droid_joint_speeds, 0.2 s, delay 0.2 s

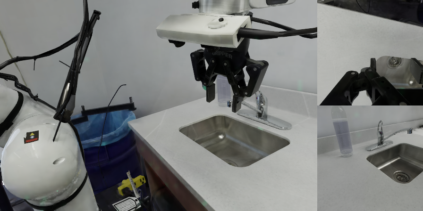R joints -2 -41 -24 -143 -2 106 -29, 327 -133 271, 10 21 -97, -17 97 19, 56. Camera 44 -414 416, 42 85 -33, 86 -49 -15

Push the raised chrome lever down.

[0.11, 0.20, 0.14, 0.07, 0.10, 0.24, 0.18, 0.83]
